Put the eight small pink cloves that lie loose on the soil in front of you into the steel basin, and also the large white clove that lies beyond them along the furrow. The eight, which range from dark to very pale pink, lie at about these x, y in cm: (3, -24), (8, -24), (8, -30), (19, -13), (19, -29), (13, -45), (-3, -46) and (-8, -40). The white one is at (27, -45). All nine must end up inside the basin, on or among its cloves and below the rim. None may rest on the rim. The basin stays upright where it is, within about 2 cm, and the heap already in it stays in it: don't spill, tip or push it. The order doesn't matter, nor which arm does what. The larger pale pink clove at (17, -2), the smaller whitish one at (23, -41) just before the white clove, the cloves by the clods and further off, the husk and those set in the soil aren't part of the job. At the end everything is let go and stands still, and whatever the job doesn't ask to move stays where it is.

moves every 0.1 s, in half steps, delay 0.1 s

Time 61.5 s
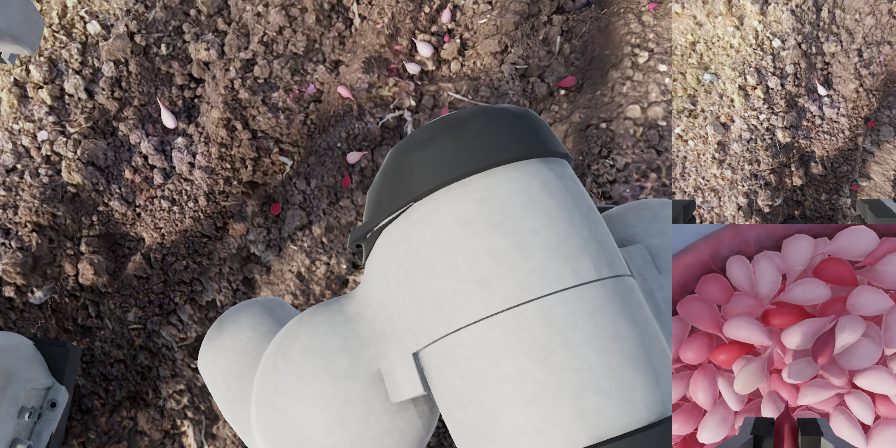C575 R577748269500600500597500475017e524599265 L404689347500600498599500486078e388600235

R502508496500500502513
R500500500
R498484506
R495470512
R479448547
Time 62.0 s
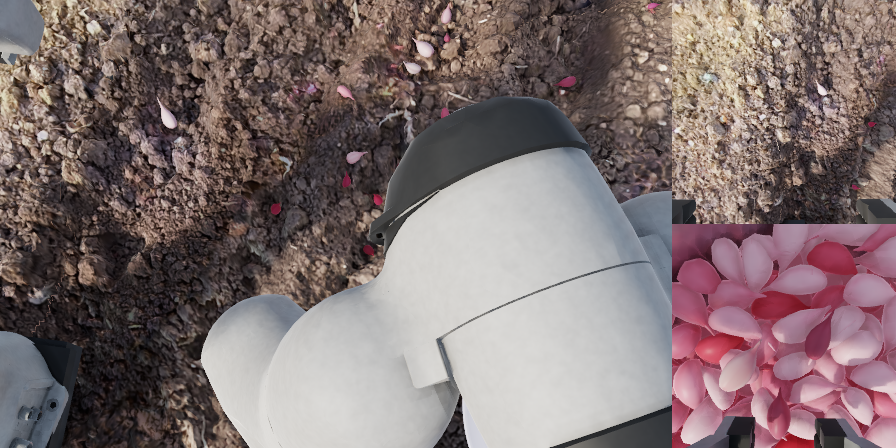C575 R579748268501600498597499476030e524600265 L404689347500600498599500486078e388600235

R459428582
R447430587506504502500
R443438575508504502500
R451456541508506502500
R463474516506506504500
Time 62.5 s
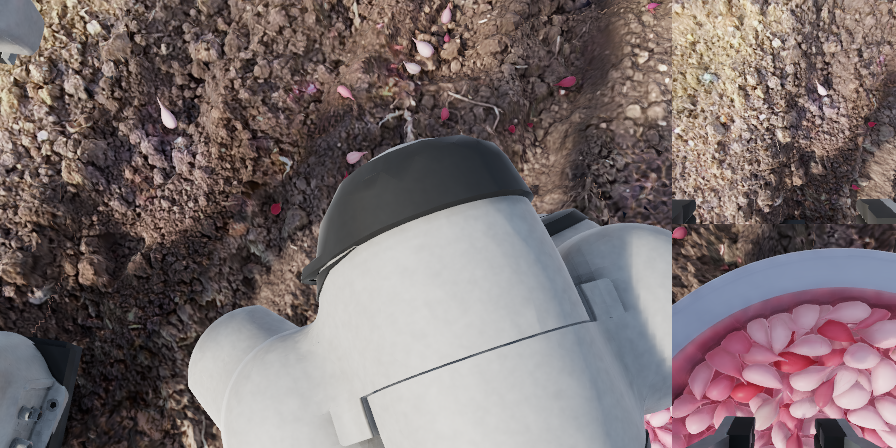C575 R576739281502600499597498477030e516596259 L404689347500600498599500486078e388600235

R472484502502504504500
R476490497
R478492497
R480494495
R484492495
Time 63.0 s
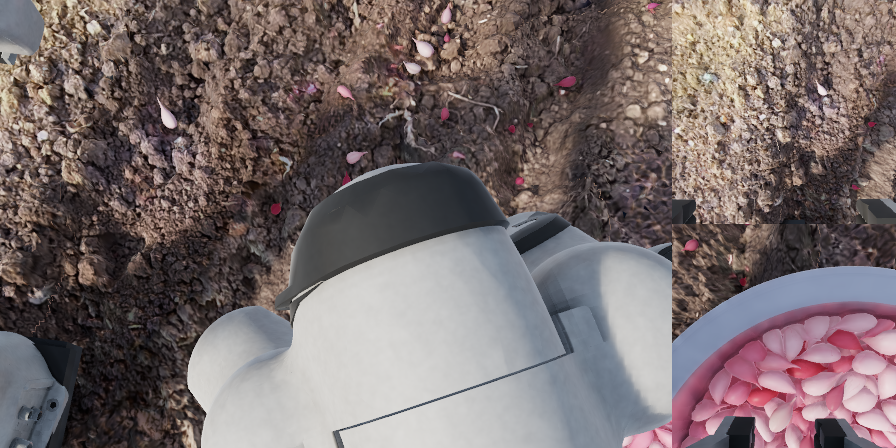C575 R574738282501600499597499476030e513595255 L404689347500600498599500486078e388600235

R488494495
R494494496
R498498498
hold
hold
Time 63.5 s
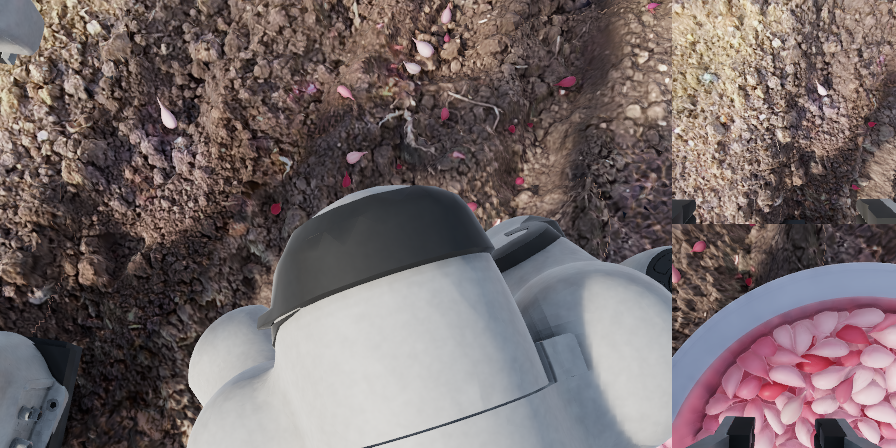C575 R572737281500600500597500475030e511595253 L404689347500600498599500486078e388600235

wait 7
R507504510498496500500e509502515
R521506545494484496500e524506542
R536512600490466493500e539514583
R541524675487444489500e554528636
R521548748487426487500e559548686
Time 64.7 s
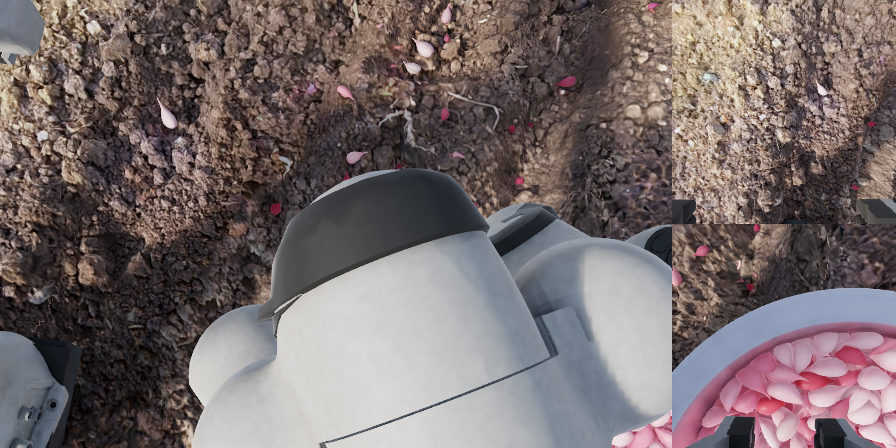C575 R574737291503600498599497487030e513596260 L404689347500600498599500486078e388600235

R512550703489442491500e548544659
R469578751490432493500e534566692
R409606785492424496500e511590711
R422590724496440496500e504576667
R355614750500434500500e479598679
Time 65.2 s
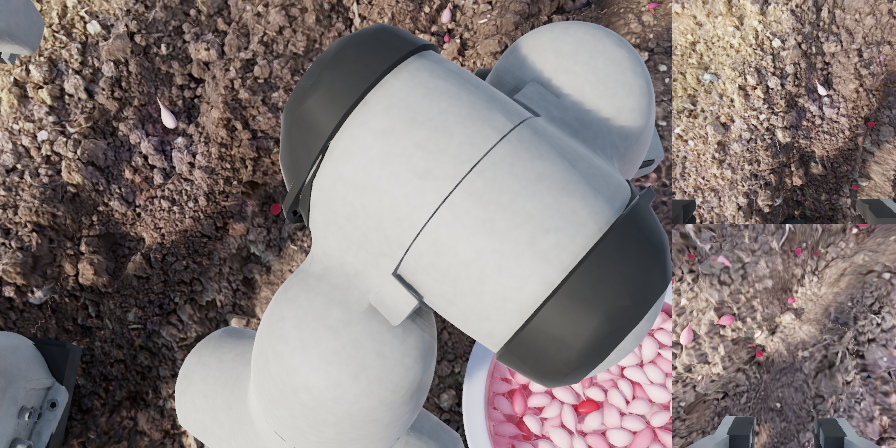C575 R564746336509599494594493532030e516604286 L404689347500600498599500486078e388600235

R398588666502456502500e484576625
R334606688504448506500e462594634
R276622691505440512500e442610635
R317598649507454510500e452590605
R288606631507454514500e438598600
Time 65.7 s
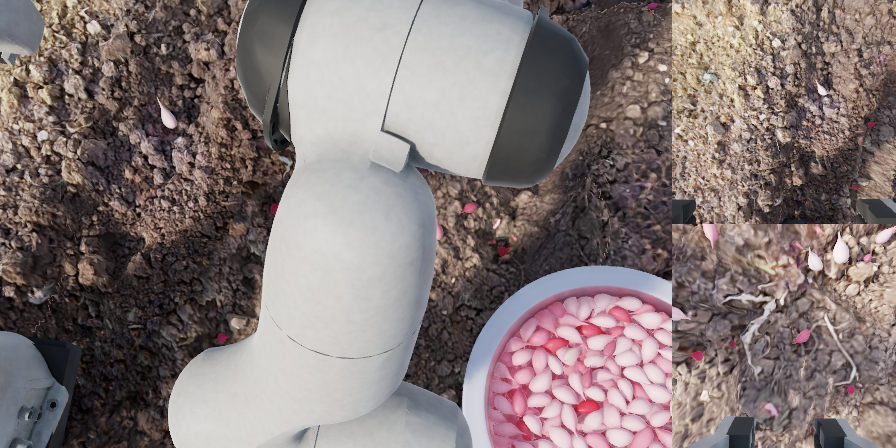C575 R531763369506600497578497563030e509618309 L404689347500600498599500486078e388600235

R306598600505460514500e443592583
R345578577505470512500e454576563
R403552554506482508500e473554540
R458530536506492504500
R493512524506498502500
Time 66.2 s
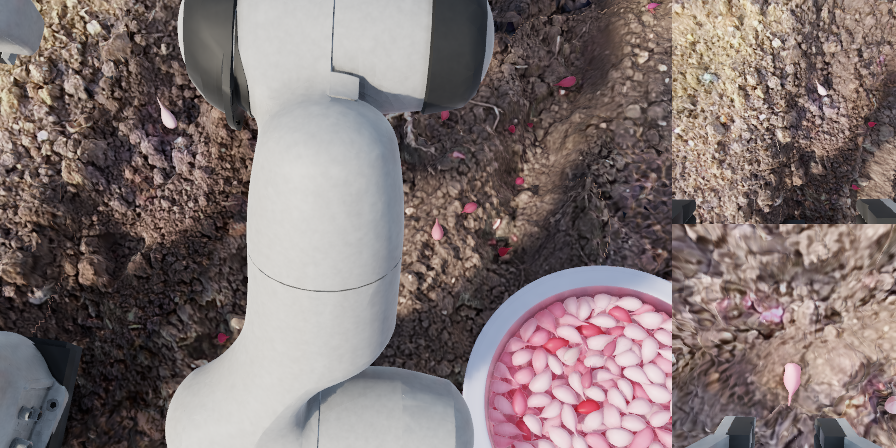C575 R503776379501600497565501576030e500629320 L404689347500600498599500486078e388600235

R503504518506500502500
R501502516506500502500
R499502514506498502500
R497504512506500502500
R496504508
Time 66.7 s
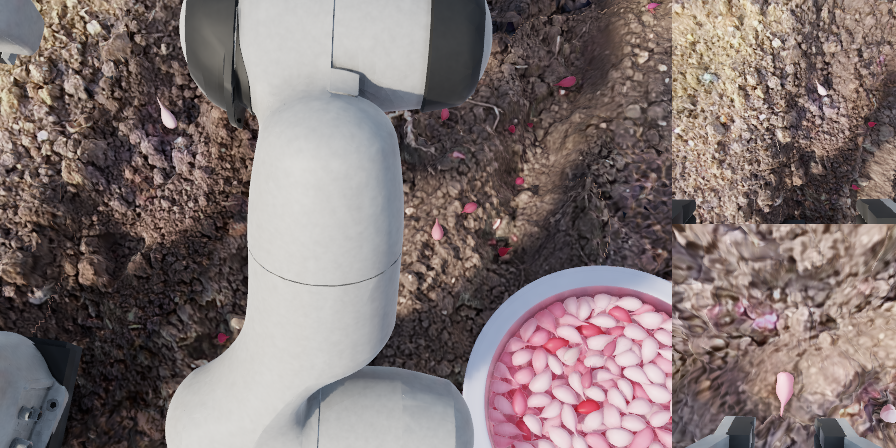C575 R504776381501600499565500576030e500630321 L404689347500600498599500486078e388600235

R494504504
R494502502
R494500500
hold
hold
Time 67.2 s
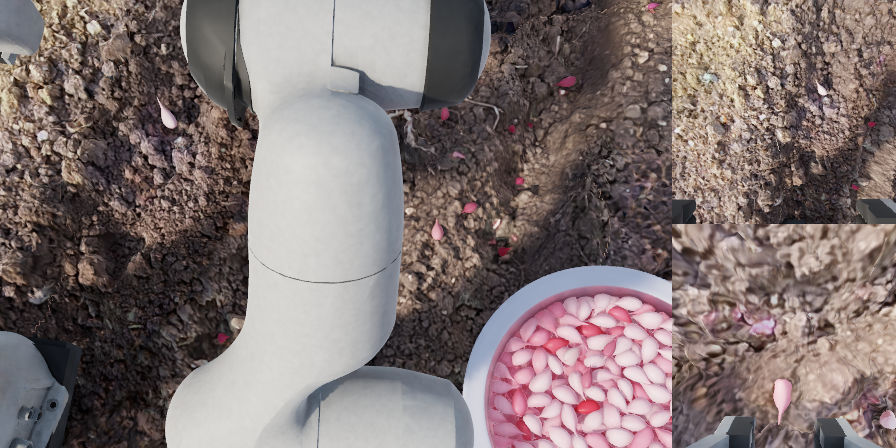C575 R503776382500600500565500576030e499631322 L404689347500600498599500486078e388600235

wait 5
R500516500506510494500
R500534502513520487500
R502550500517528481500
R500558496517530477500
R498554496515526479500
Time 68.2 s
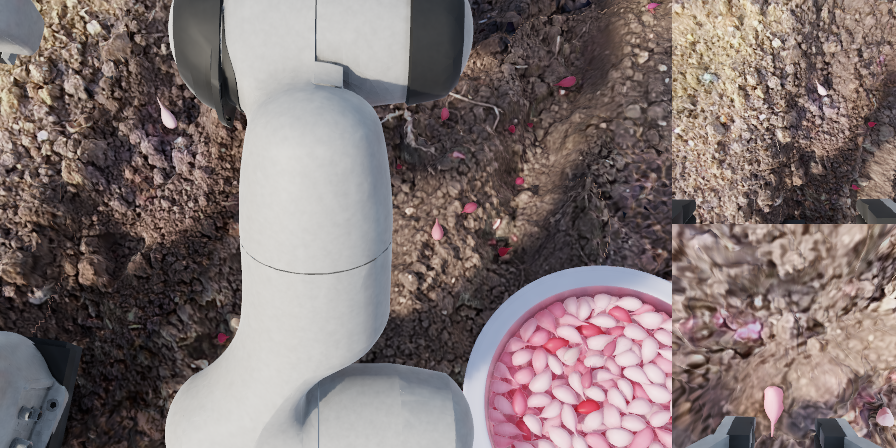C575 R504781382506600507572491568030e495635324 L404689347500600498599500486078e388600235

R502540498511518485500
R506528504507512488500
R511518509502508492500
R511514513502506494500
R509512513502504496500
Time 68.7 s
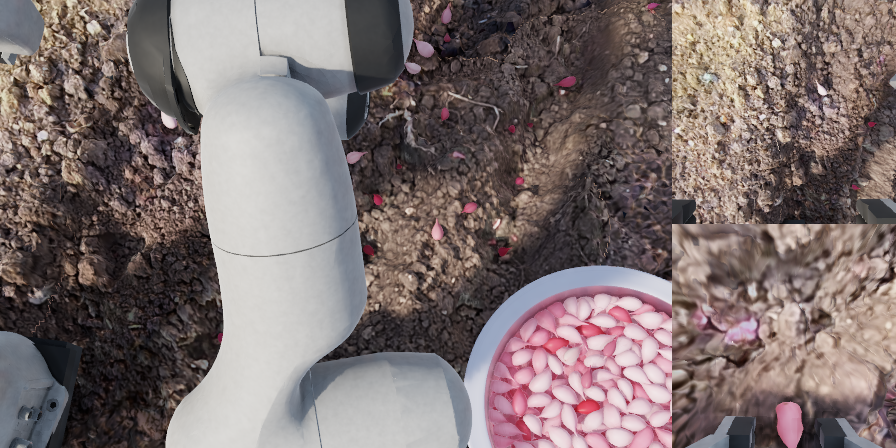C575 R503787381512599510576484563030e487641326 L404689347500600498599500486078e388600235

R505514510
R504514506
R504514502
R502514500
R502514498
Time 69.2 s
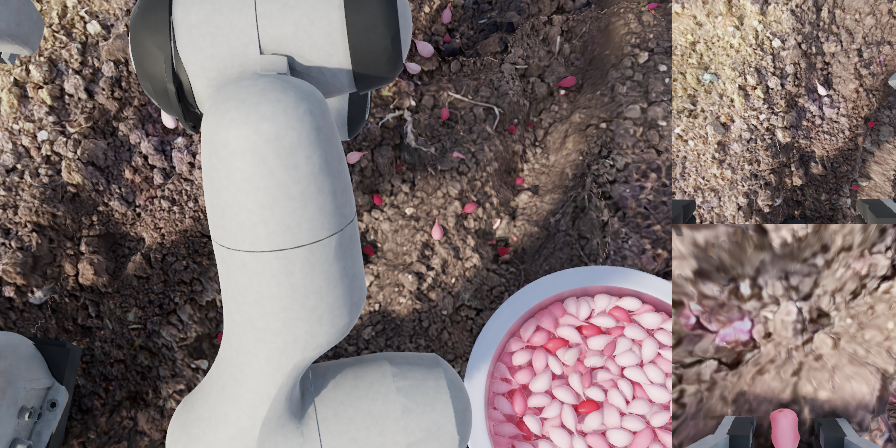C575 R503789381512599510576484563030e487643327 L404689347500600498599500486078e388600235

R502512500
R500508502
R500506504
R500504506
R500504506
R500504506
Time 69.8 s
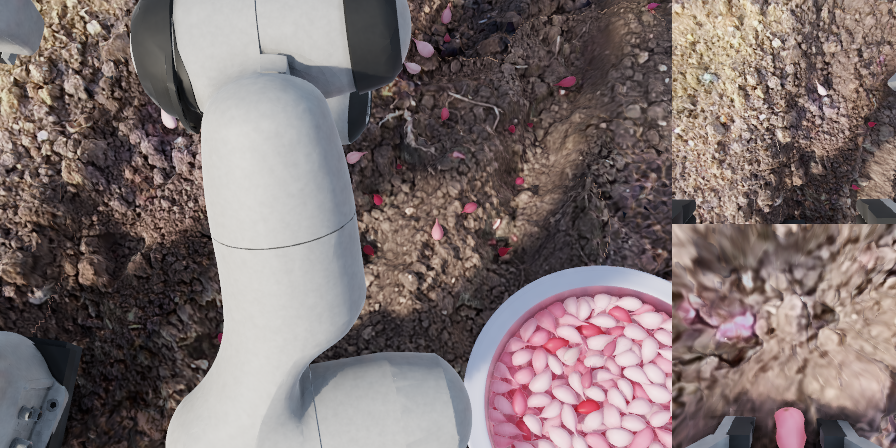C575 R504790381512599510576484563030e487644327 L404689347500600498599500486078e388600235

R500504506
R500504504
R502504504
R502504504
R502504504
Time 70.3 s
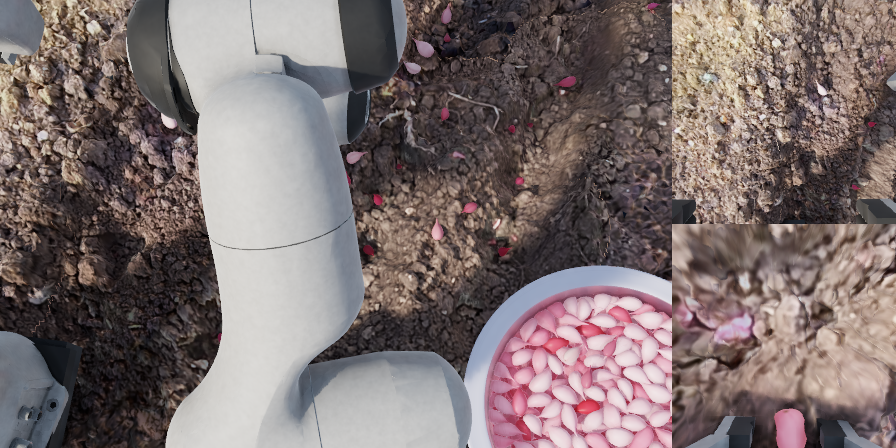C575 R503790381513599511577483562030e486644327 L404689347500600498599500486078e388600235

R502504504
R502504504
R502504504
R502504504500500500495
R502504504500500500495
R498504502500500500494
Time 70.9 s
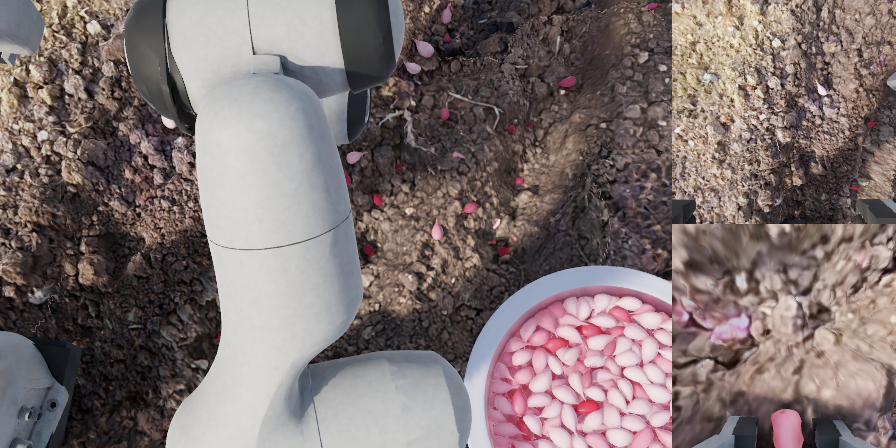C575 R504790382514598511577482561021e486644327 L404689347500600498599500486078e388600235

R496504500498498500494
R496504500498498500495
R494504498498498500495
R494500492498498500495
R494500492498498500495
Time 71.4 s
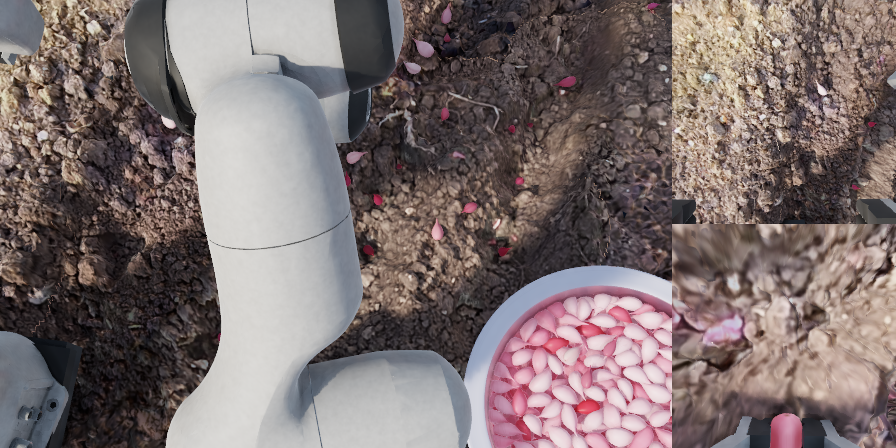C575 R504790382514598511577482561013e486644327 L404689347500600498599500486078e388600235

R495484490491498509507
R495468488485498517500
R510442469478498525500
R525416449474498530500
R553392423480512525500
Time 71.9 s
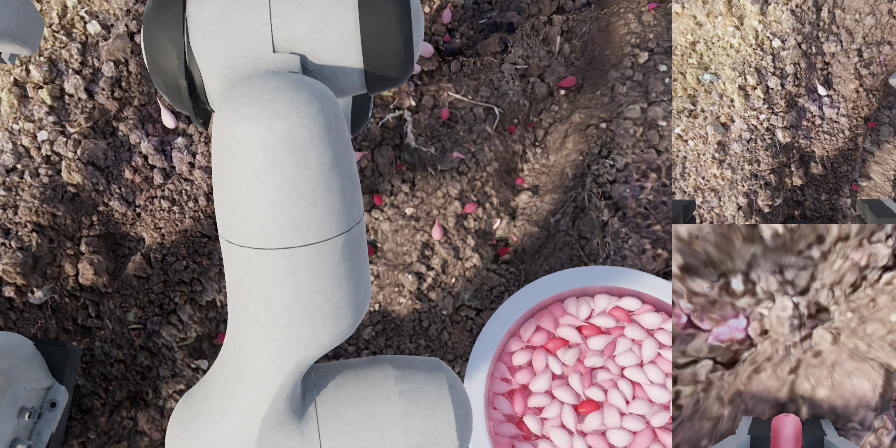C575 R505789381509599507579489561013e491642327 L404689347500600498599500486078e388600235

R572374396487528517500
R552394403491522509500
R543396388494528508500
R539396382494536508500
R550388371494546506500
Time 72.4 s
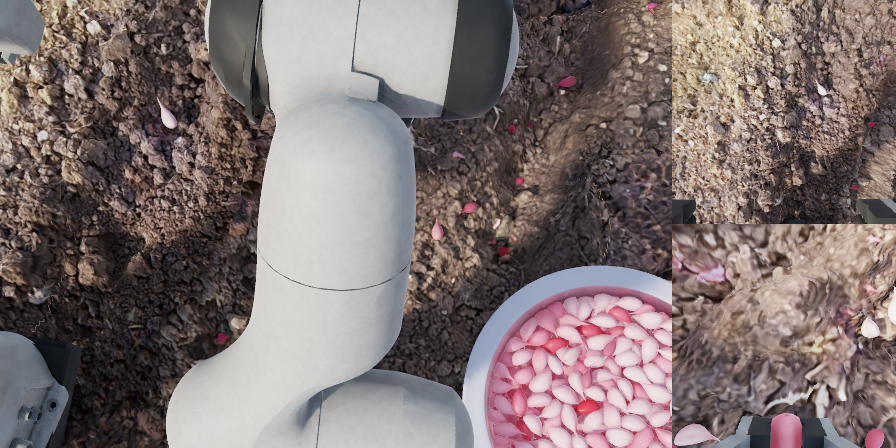C575 R518776371502600502588497548013e505628319 L404689347500600498599500486078e388600235

R538406394496534506500
R547400391496538506500
R551396385496542506500
R562390372496548506500
R543408392496536506500
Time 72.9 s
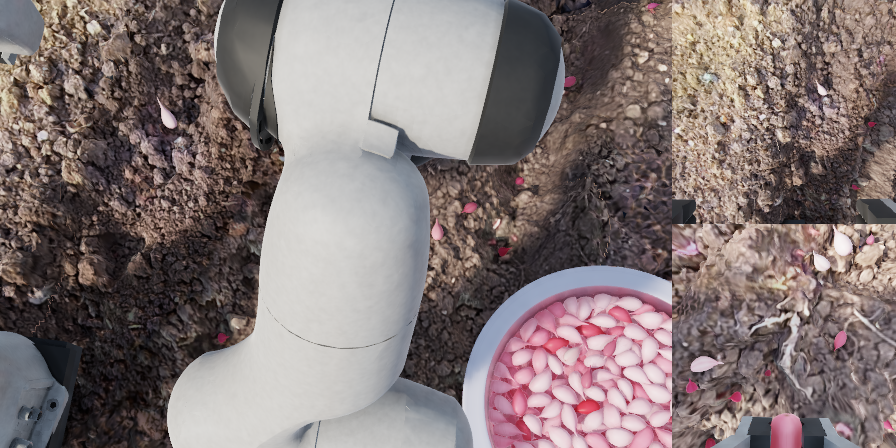C575 R531762355503600501598497520013e508614305 L404689347500600498599500486078e388600235

R543404388498538506500
R543402384498542506500
R552398371498548508500
R559392361498552508500
R529416392498536508500
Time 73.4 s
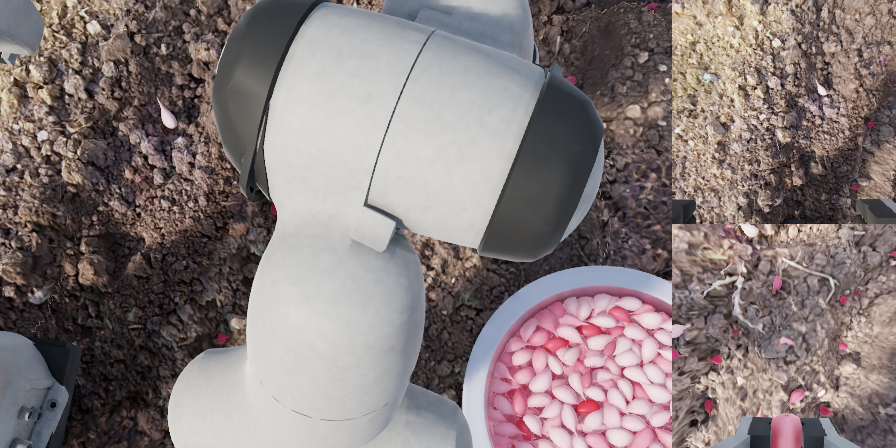C575 R547748339504600500599497490013e510604290 L404689347500600498599500486078e388600235

R516434401500530508500
R508452406500526508500
R516462401500528508500
R511470415498522508500
R517476413500524508500
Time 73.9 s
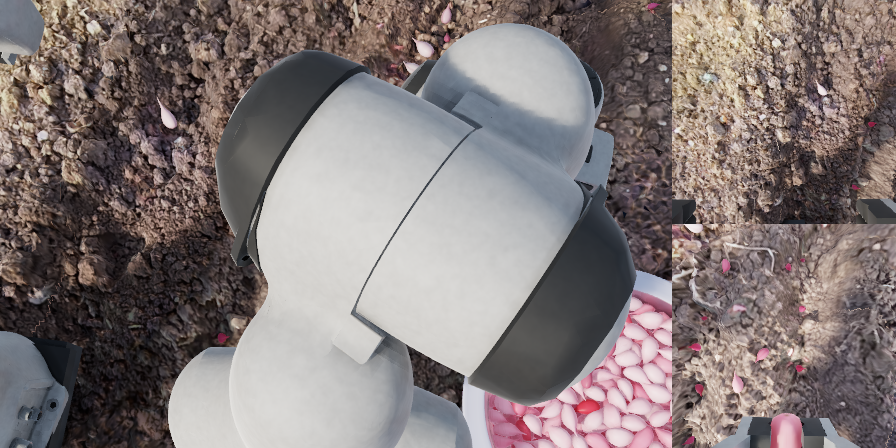C575 R557740326503600501595497470013e511598276 L404689347500600498599500486078e388600235

R519482411500526508500
R526486403500528508500
R513488417500522508500
R515490417500522508500
R515490419500524508500
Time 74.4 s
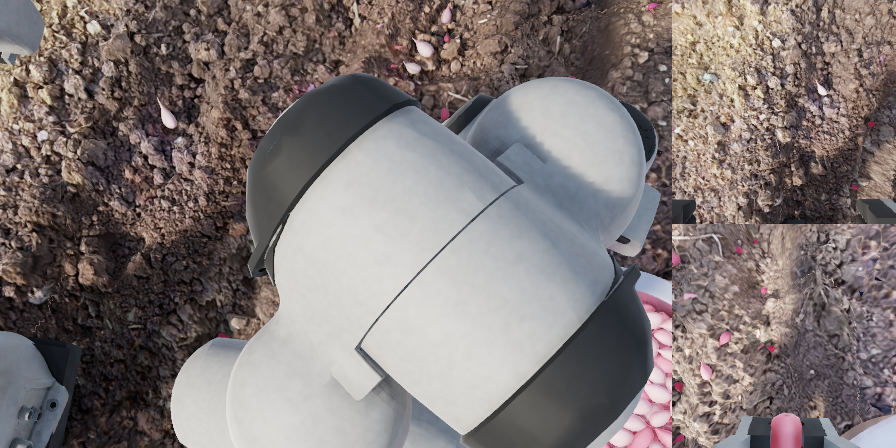C575 R566739314503600500589497454013e513597270 L404689347500600498599500486078e388600235

R521492411500528508500
R511492425500522508500
R513492425502522508500
R515494425502524508500
R523494417502528508500
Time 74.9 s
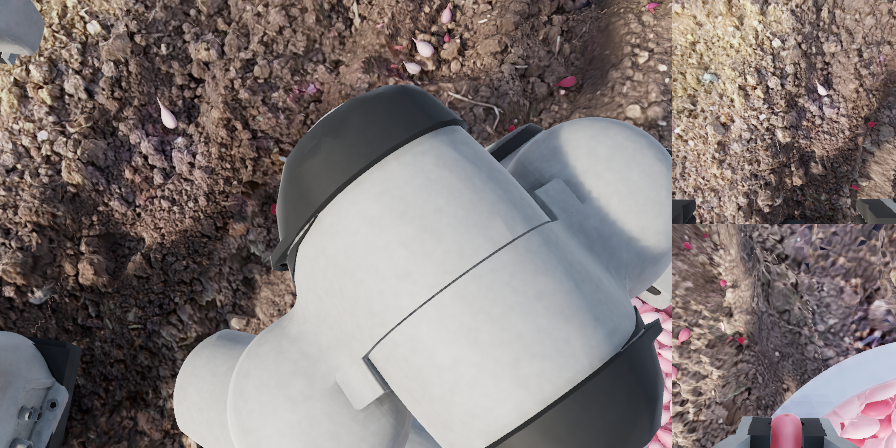C575 R576739302504600499580497440013e516597268 L404689347500600498599500486078e388600235

R514494433502524508500
R518500433502526508500
R522506433501526510500
R531512426501528510500
R522512437501520510500
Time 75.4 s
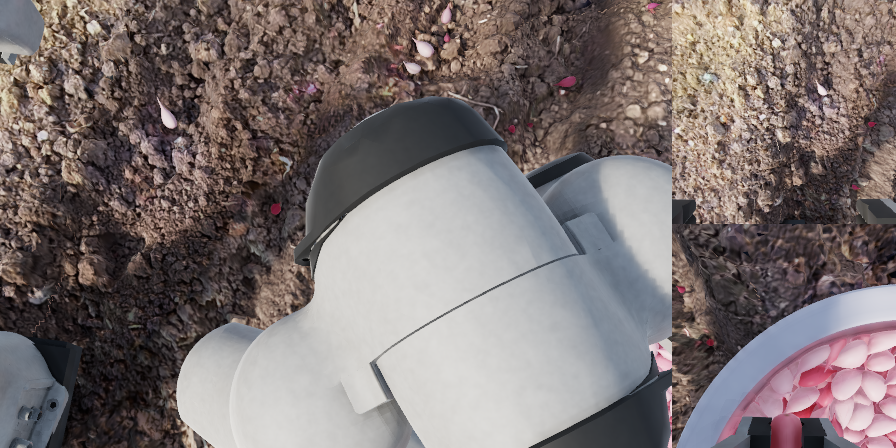C575 R584738289504600500566497425013e518598267 L404689347500600498599500486078e388600235

R522528439499520510500
R520540441499522510500
R524554437499526510500
R517548451500518508500
R510546463500508508500
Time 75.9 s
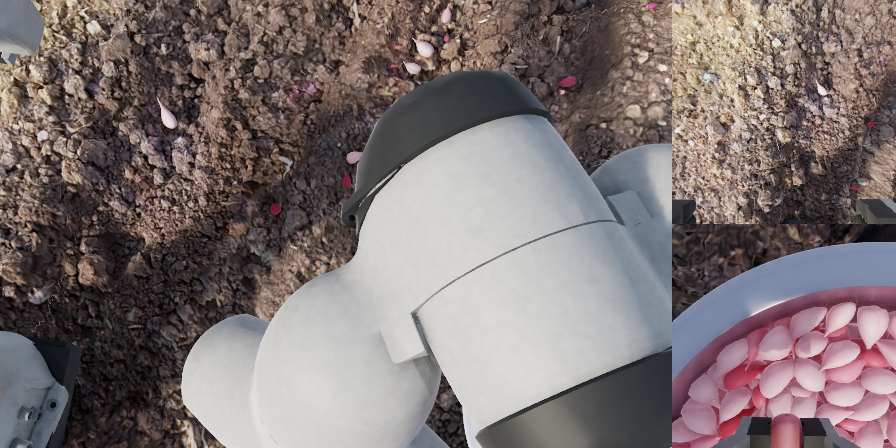C575 R592743278503600500551498414014e524601272 L404689347500600498599500486078e388600235

R504540474500502506500
R495528488502498504520
R488520493502496504520
R484508499504496504513
R482500501504496504500
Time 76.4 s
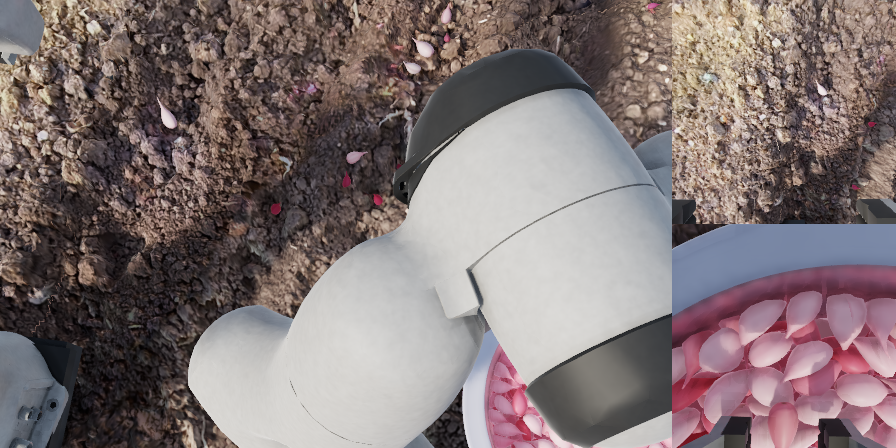C575 R595748275502600498549497413034e530605276 L404689347500600498599500486078e388600235

R478484505504496504500
R474472506504496504500
R453456523504496504500
R429442542506496506500
R404436558508498508500
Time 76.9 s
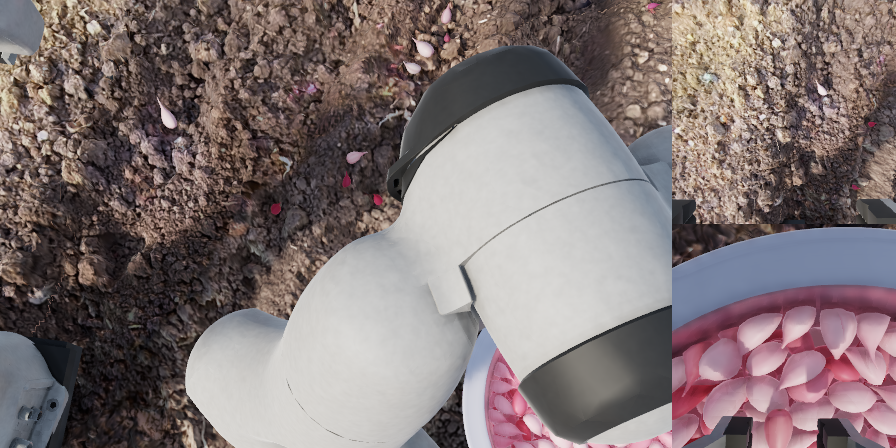C575 R596745276504600495550494414033e527603274 L404689347500600498599500486078e388600235

R388434565511498509500
R388442555513498511500
R397452540513500511500
R417468519511500513500
R436480506509500511500
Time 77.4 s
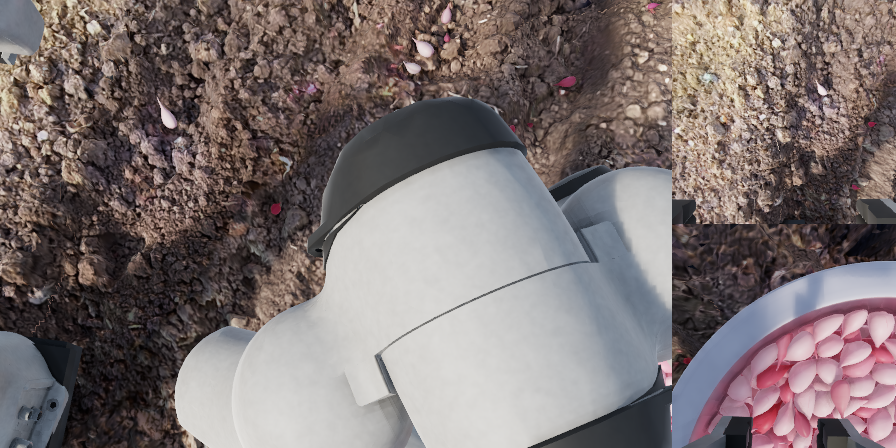C575 R587736287505600497550495414033e518597264 L404689347500600498599500486078e388600235

R446490497507498510500
R452496493503498510500
R456498493503498510500
R456498493503498510500
R464496496504498508500
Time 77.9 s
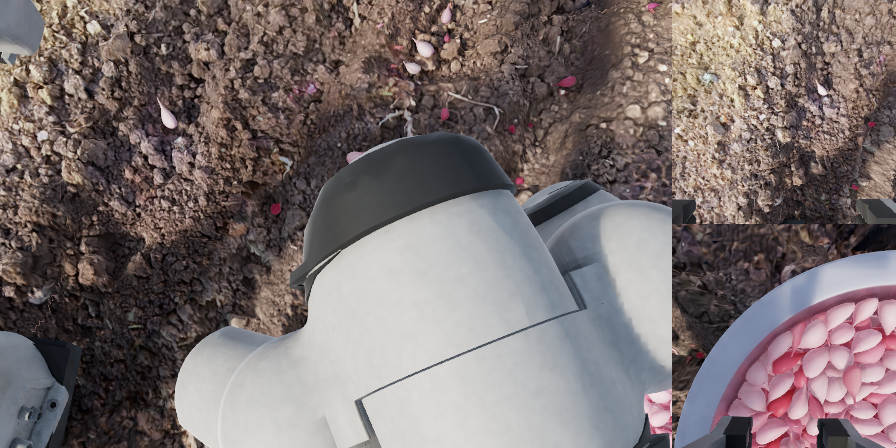C575 R583735287502600498550497414033e515596259 L404689347500600498599500486078e388600235

R476492499506498504500
R490492499
R498494500
R504496498
R504500498
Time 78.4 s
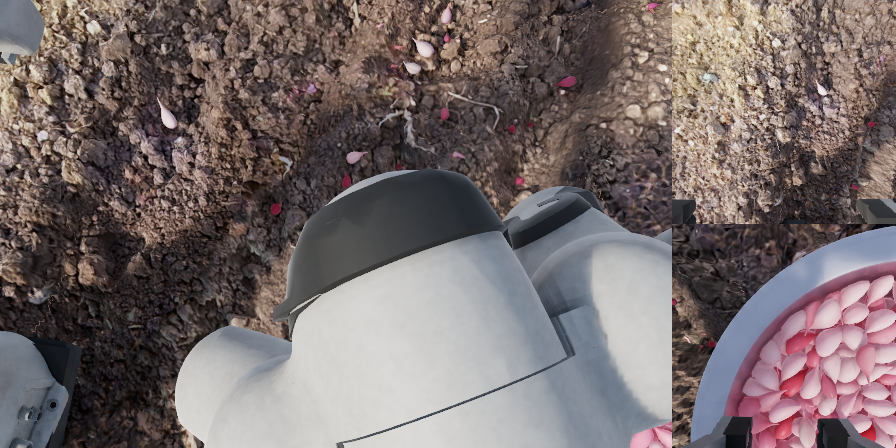C575 R579734287500600501550501413033e514595255 L404689347500600498599500486078e388600235

R504502498
R504504498
R504504498
R504504498
R504504498
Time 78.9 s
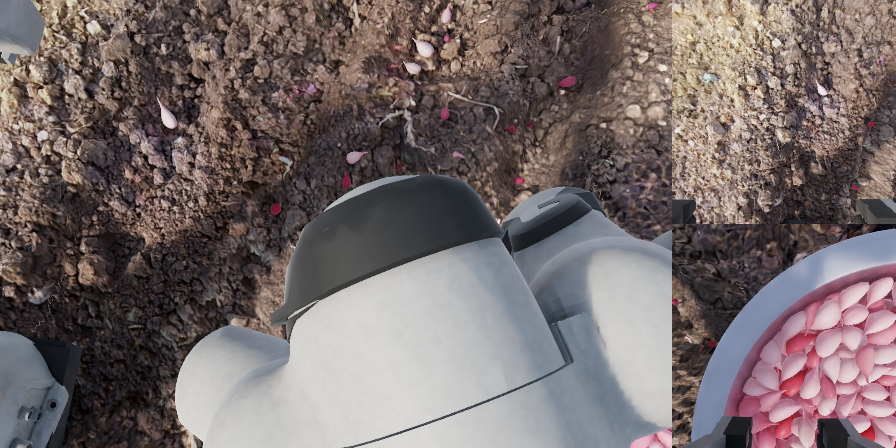C575 R579734287500600501551501414033e513595254 L404689347500600498599500486078e388600235

R504504498
R504504498
R506504506496502498500e505502516
R506508526494502496500e510504535
R506514560492502492500e514508561
R502524602491504487500e520514595
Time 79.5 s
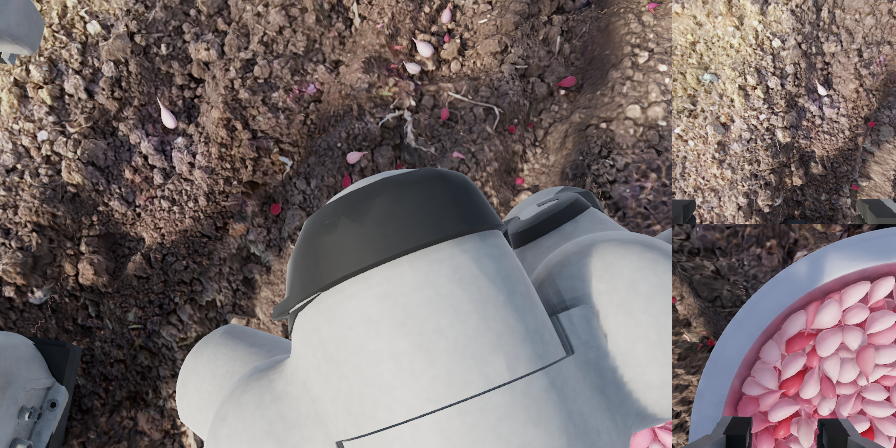C575 R579734288500600499552499414033e514596259 L404689347500600498599500486078e388600235

R489542644489504483500e524526630
R467562678491504481500e522538662
R433586706493504482500e513554687
R394610720497504486500e502572700
R418592659499504490500e499560654
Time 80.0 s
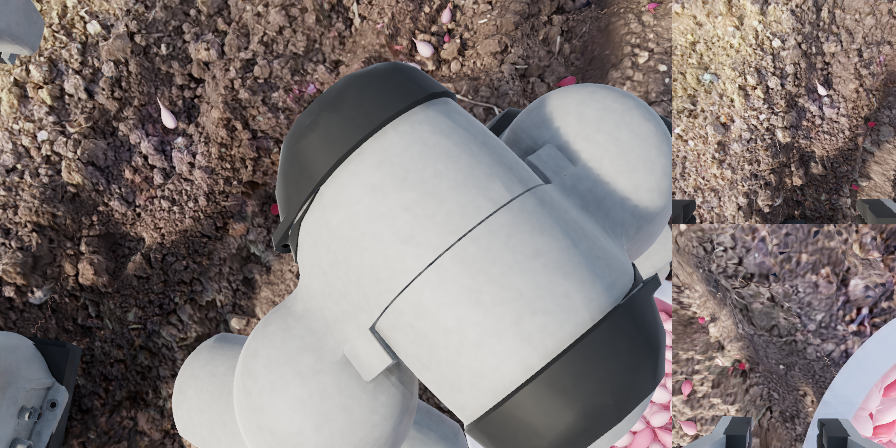C575 R572741315508600496552492415033e515599275 L404689347500600498599500486078e388600235

R391604652502506494500e489572650
R359614646506508496500e479582643
R311628651510510503500e465592644
R347602613508508502500e469576610
R330606596508510506500e462580604
